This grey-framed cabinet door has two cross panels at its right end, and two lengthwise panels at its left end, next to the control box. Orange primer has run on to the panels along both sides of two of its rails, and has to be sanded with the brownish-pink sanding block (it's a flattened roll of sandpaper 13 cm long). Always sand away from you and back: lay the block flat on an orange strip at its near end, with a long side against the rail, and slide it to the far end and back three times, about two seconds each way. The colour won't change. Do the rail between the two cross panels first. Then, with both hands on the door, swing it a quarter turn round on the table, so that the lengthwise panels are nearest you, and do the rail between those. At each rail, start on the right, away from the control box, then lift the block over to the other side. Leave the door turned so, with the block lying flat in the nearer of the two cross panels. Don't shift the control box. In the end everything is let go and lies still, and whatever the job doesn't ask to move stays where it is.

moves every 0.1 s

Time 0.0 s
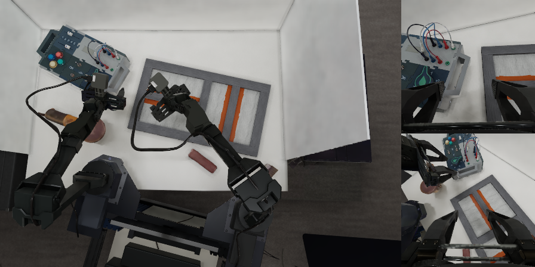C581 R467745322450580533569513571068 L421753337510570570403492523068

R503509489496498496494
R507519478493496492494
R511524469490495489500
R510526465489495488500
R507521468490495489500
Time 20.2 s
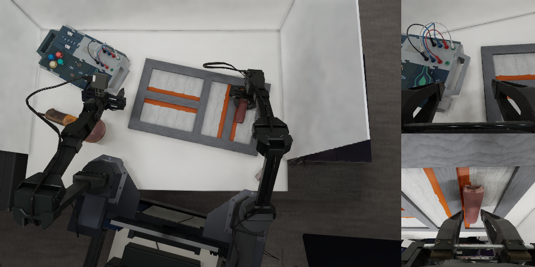C581 R550793326492594467597500476039 L421753337510570570403492523068

R488497471
R487497471
R486497471
R487497471
R487499471
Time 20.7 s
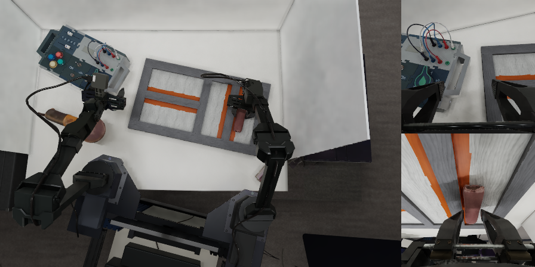C581 R548793316492594467597500476039 L421753337510570570403492523068

R487499472
R488500473
R488500473
R489499474
R489498475
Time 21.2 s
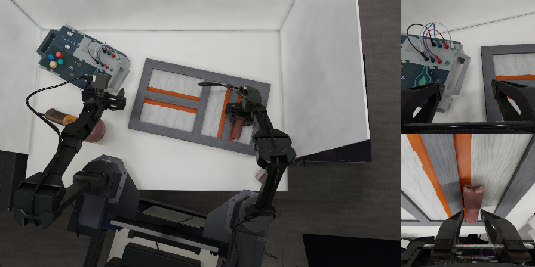C581 R545793307492594468597500476039 L421753337510570570403492523068

R493496488
R497496499
R500496508
R502499514
R504502516
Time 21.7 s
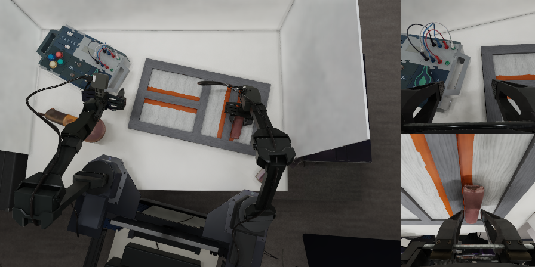C581 R545792309492594467597500476038 L421753337510570570403492523068

R505504518
R505504519
R504504520
R504504521
R505503524
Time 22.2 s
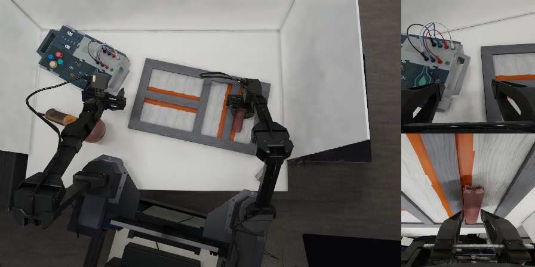C581 R547793317492593464597499477039 L421753337510570570403492523068

R506502527
R507500529
R507499528
R508499526
R506499523
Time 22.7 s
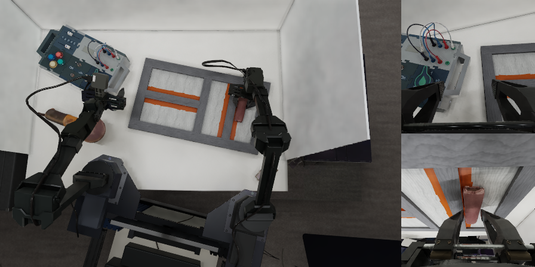C581 R550793328492593465597499476039 L421753337510570570403492523068

R505500521
R504500519
R504500519
R501500507
R498500496
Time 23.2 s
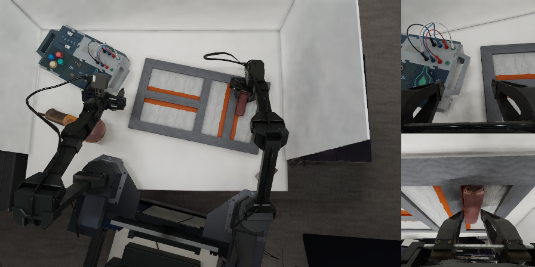C581 R551793334492593465597499476038 L421753337510570570403492523068

R496500487
R493499481
R492498475
R491497473
R490496471
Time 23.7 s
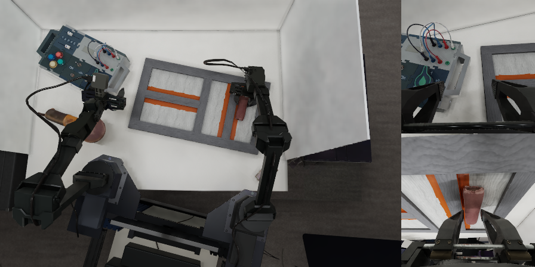C581 R551793329492594468597500475039 L421753337510570570403492523068

R488496471
R487495470
R486495470
R486496470
R487496471
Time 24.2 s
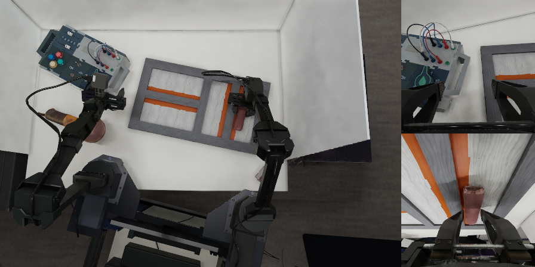C581 R548793317492594466597499476039 L421753337510570570403492523068

R487496472
R488496473
R488496474
R489495475
R489496477
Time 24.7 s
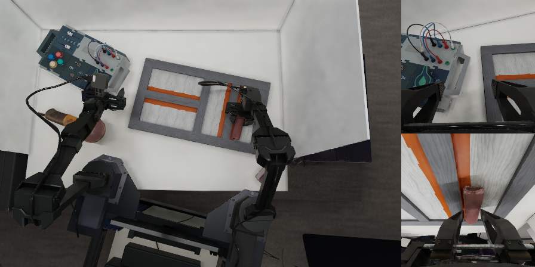C581 R545793307492594466597499476038 L421753337510570570403492523068

R490497478
R496490491
R500481500
R487481505
R473483510
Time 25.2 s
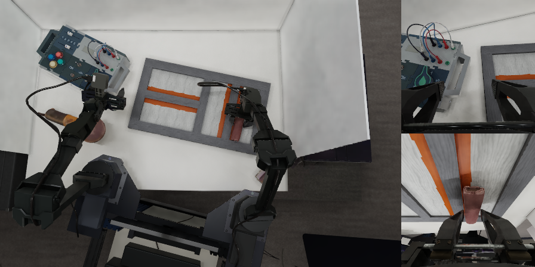C581 R544789307492594466597499475038 L421753337510570570403492523068

R463487512
R467493508
R471499504
R474500502
R476501501
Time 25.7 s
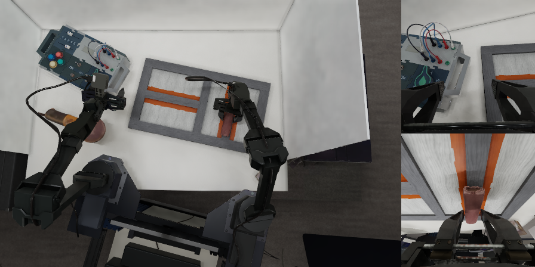C581 R533787311492594467597499476038 L421753337510570570403492523068

R477501500
R481502499
R483503499
R485503498
R485503498
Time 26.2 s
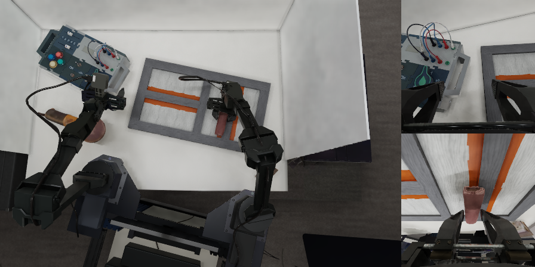C581 R527788311492594466597499476038 L421753337510570570403492523068

R485503498
R485503499
R489503498
R491502498
R493503497
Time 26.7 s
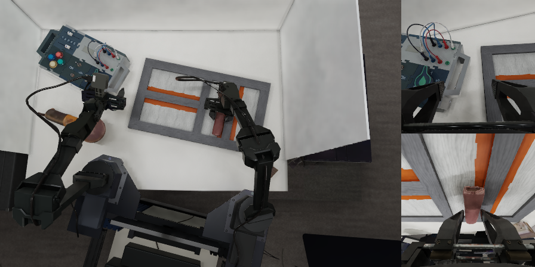C581 R524790312492594466597499476038 L421753337510570570403492523068

R493503496
R494504496
R500500500500500500490
R500500500
hold
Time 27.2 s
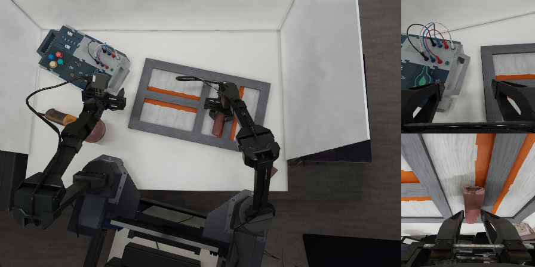C581 R524790312492594467597500476038 L421753337510570570403492523068

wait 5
R499502498
R499505497500498500490
R499507495
R499508493499497500490
R500507490
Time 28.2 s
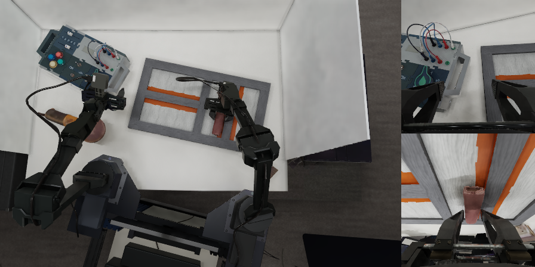C581 R525792312492594467597500476038 L421753337510570570403492523068

R500506489
R502504495
R503503503
R505502509
R507500516
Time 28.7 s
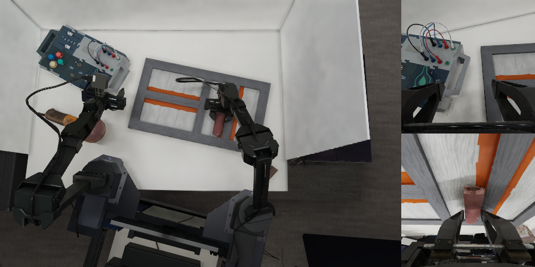C581 R525793312493594465598499478038 L421753337510570570403492523068

R508500519
R508501521
R506502521
R506502522
R507501525
